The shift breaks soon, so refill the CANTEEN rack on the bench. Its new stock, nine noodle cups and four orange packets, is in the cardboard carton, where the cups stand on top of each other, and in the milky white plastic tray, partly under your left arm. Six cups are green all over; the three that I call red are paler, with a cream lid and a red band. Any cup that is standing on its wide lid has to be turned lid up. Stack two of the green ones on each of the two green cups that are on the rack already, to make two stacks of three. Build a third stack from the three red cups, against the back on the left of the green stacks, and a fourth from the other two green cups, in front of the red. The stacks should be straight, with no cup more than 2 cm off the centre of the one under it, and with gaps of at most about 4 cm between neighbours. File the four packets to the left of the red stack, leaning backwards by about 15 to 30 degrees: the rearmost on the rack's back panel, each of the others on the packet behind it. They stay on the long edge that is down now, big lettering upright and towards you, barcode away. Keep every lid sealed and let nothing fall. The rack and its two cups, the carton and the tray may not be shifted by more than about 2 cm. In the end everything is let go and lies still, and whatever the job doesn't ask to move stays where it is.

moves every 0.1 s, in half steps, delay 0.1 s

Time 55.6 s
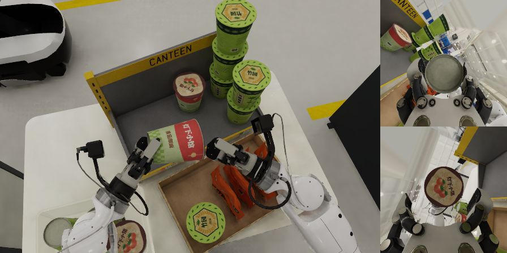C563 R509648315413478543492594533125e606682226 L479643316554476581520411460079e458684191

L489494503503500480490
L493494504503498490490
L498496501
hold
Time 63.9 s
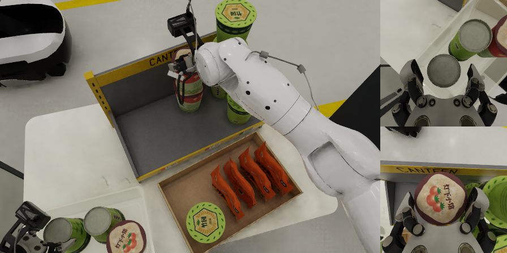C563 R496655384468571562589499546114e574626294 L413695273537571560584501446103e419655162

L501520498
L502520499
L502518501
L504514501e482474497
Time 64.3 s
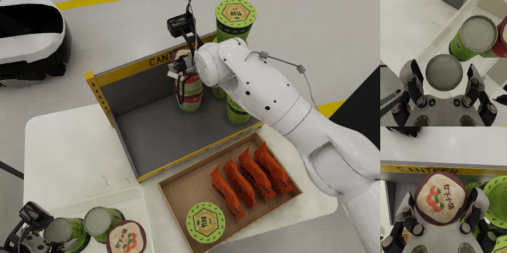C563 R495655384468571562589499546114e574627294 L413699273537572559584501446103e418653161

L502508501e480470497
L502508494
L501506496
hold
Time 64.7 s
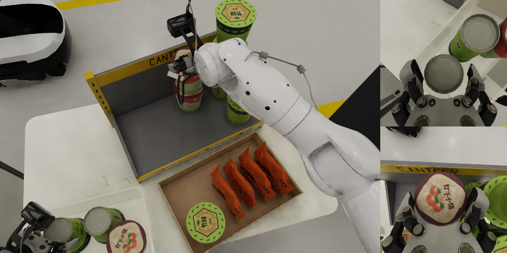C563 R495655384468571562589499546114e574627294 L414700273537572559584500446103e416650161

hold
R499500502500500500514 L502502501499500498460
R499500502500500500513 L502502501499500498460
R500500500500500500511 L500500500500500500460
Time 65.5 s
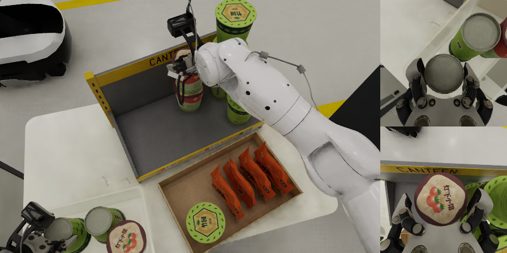C563 R496655384468571562589499546125e575627294 L414700273538572559584500446083e415649161

R504488495 L500484500
R508476488 L500470500
R515454477501500502500 L499434502
R519436468501500504500 L499406502e468434489
R517436459496498522500 L499386504502500501490e469430492
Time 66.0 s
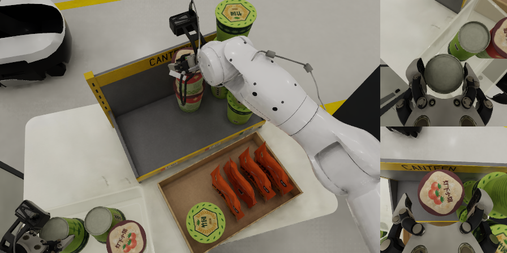C563 R498648379468571562589501546125e580627294 L413688273538571559585499447083e413644160

R512446456494496536500 L502386501501500498490
R517468451491496541500 L512396508504496478490
R513476445491496541500 L521406516504492462490
R511484443491498541500 L531428523504490455490
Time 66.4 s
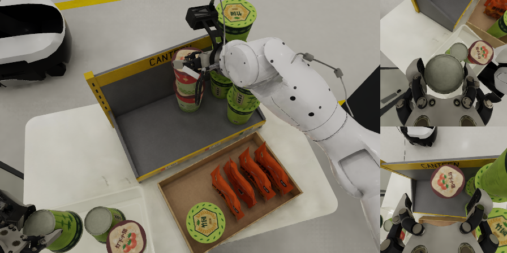C563 R501639369447563557584528547125e592635292 L417667274547564561585486449083e408635160

R510490441491498541500 L541438532504490454490
R510498439491496541500 L554450537504492454490
R512500439491498541500 L559456543504492454490
R511506437491498541500 L568464546504492454490
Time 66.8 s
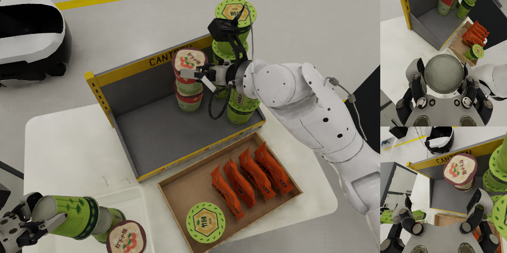C563 R503637357429547552570554546125e601649284 L427655282561543567579459454083e406631163

R510508434491498541500 L574470547504492454490
R512512435491498541500 L581476547504494454490
R512512435491496541500 L580480549504494455490
R508516432491496541500e498580402 L575486545502494461490
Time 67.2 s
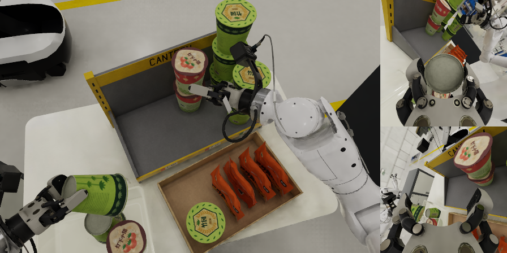C563 R505639344417527548550575543125e605665270 L442649293567517572563436456083e403629168

R507512460494500523500e492548438 L551498524499496475490e498526522
R507512460491500525500 L558486537502494469490e520600518
R508508446492498535500 L575476551505492458490
R508526432490496539500 L589474555507494452490
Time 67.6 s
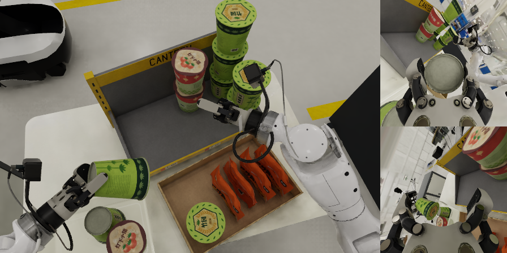C563 R506640335412513547534585541125e605675256 L452649299566505575552424460083e404635173

R512524435491498541500 L585474554507494452490
R511524437489498541500 L583478554506492454490
R511524443489498534500 L574482549505492460490
R510520449492498531500 L565486543504494462490
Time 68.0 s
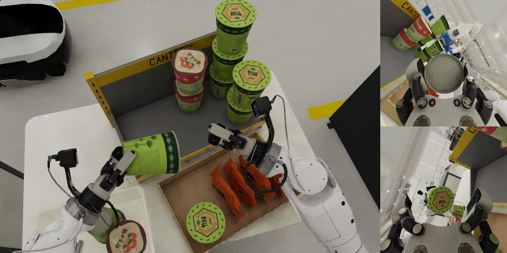C563 R508645321411487544504594535125e604682233 L470644311558479579524412459083e416659184

R506516462494498523500 L547490532503496472490
R503514474493500517500 L535494524501496482490
R501506488497500510500 L515496514501498490490
R500506494 L505496504
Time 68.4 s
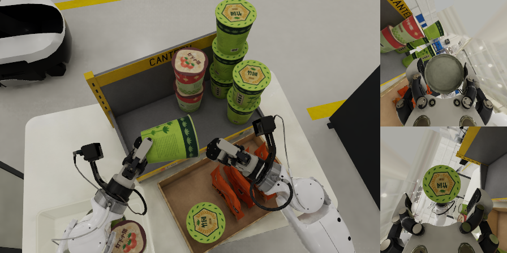C563 R509647315413477544492594533125e603683223 L477643316552470580512410458083e423668189

hold
hold
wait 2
R484498506
R470494512
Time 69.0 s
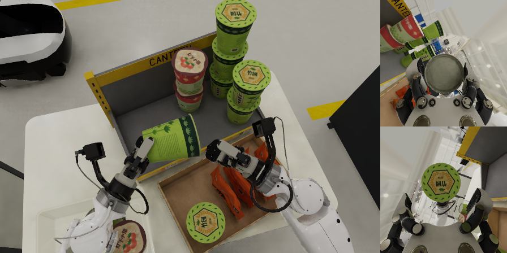C563 R508648315413477544491594532125e601683223 L478643316552469580511410458083e424668190

R463488515
R465488513
R472490511
R478492511
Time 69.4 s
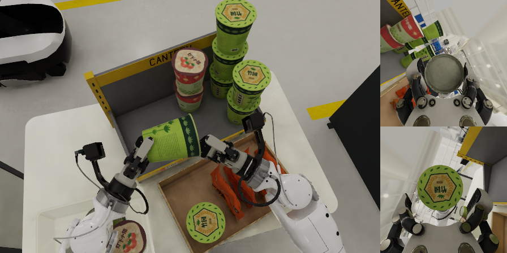C563 R502646317413477544491594532125e598684227 L478643317552469580511410458083e424668190

R481494509
R483494508
R486494507
R487494509
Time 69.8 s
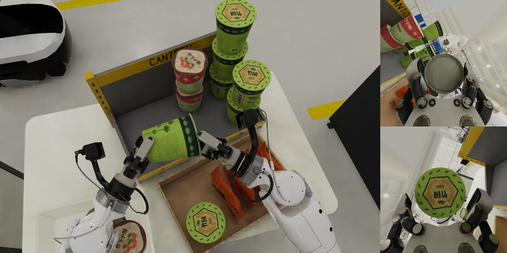C563 R498645319413477544491594532125e595684230 L478643317552469580511410458083e424668190

R487496509
R488496507
R493496502
R498498501
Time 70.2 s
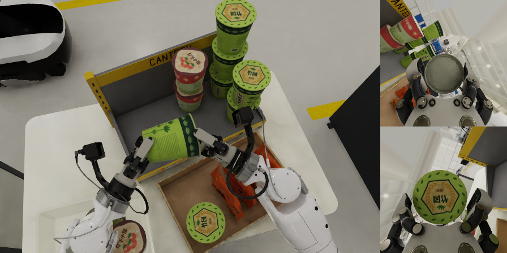C563 R496644320413477544491594532125e593684231 L478643317552469580511410458083e424668190

hold
hold
R499498502501500498460
R499498502500500500460
R500500500500500500460
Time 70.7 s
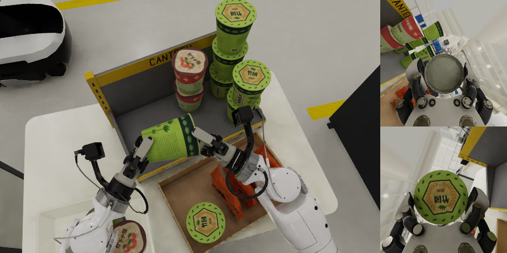C563 R496644320413477544491594532115e593684232 L477643317551469580511410458083e424668190

R500500500500500500460
R500500500500500500460
hold
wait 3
L500500500500500500522
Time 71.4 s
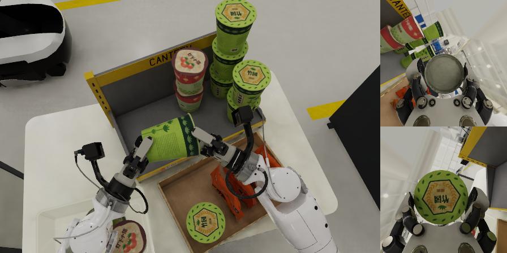C563 R496644320413477544491594532115e593684232 L477643317551469580511410458083e424668190

L500500500500500500522
L500500500500500500518
L498504501
L498504501
